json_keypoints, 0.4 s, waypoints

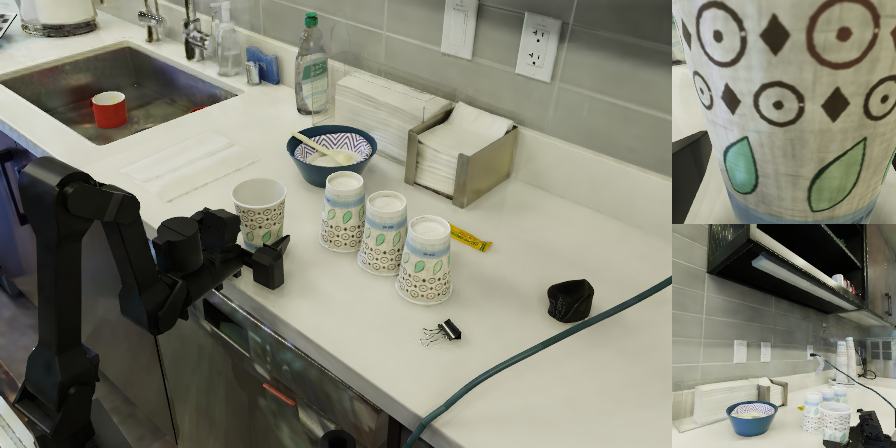R 398 99 35, 97 24 -2, 24 -97 1, 86. Camera -76 -648 659, 53 63 -57, 76 -64 0
{"arm": {"points": [281.6, 69.4, 37.2, 385.2, 149.8, 34.9, 410.8, 47.2, 35.5]}}

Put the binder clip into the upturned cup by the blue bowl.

{"arm": {"points": [272.6, 67.3, 44.0, 376.1, 147.4, 38.4, 401.7, 45.3, 38.8]}}
